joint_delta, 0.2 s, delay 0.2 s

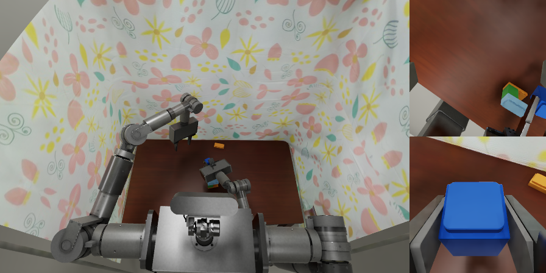R joints 102 -108 -105 -91 -3 52 -14, 494 1 134, 74 36 -56, 44 -90 0, 31. L joints -20 107 -148 40 41 99 -90, 532 140 243, -28 12 -95, 62 -74 -27, 80. Camera -129 -15 1358, 54 3 -84, 2 -100 -2

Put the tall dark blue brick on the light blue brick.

R288463445380271424655469 L500500500500500500500501
